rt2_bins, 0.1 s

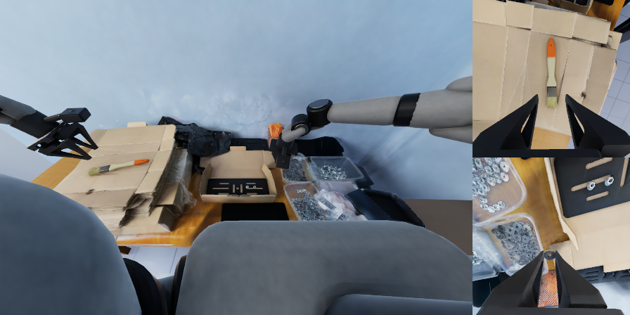R 452 -121 90, 2 0 -100, 28 96 1, 19. L 367 524 231, 11 -35 -93, -96 -29 0, 47. Base. Camera 63 61 515, 70 0 -72, 0 -100 0

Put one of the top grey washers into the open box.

0 120 147 128 128 129 129 221 128 128 128 128 128 128 119 128 128 128
